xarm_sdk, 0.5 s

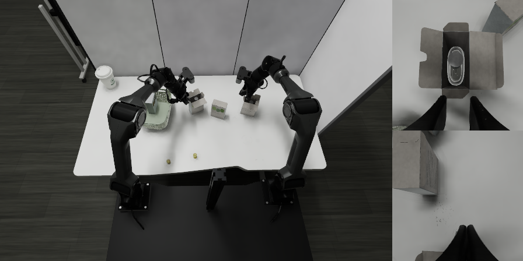R 438 -191 144, 16 38 -91, 93 -36 2, 0. L 420 79 143, 19 -40 -90, -89 -45 1, 21. Camera -197 49 934, 48 -1 -88, -3 -100 -1
right.set_servo_cartesian([437.6, -190.7, 143.7, 178.9, -24.7, 69.3])
right.set_gripper_position(0)
left.set_servo_cartesian([419.7, 78.9, 142.9, 179.2, -25.9, -63.0])
left.set_gripper_position(182)

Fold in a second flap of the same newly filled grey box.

right.set_servo_cartesian([435.7, -186.5, 126.0, 179.4, -24.4, 69.5])
left.set_servo_cartesian([418.3, 90.4, 150.7, 180.2, -26.8, -63.4])
left.set_gripper_position(174)
